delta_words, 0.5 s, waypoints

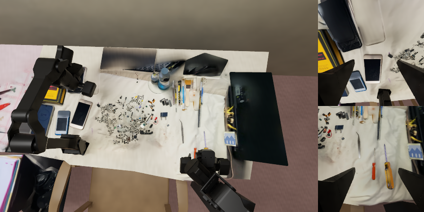R 176 786 -55, 3 88 48, 100 -1 -3, 85. L -365 801 240, 0 100 -3, 96 -1 -29, 85. Camera 912, 0 98 20, 100 0 0

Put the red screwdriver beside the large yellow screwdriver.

done
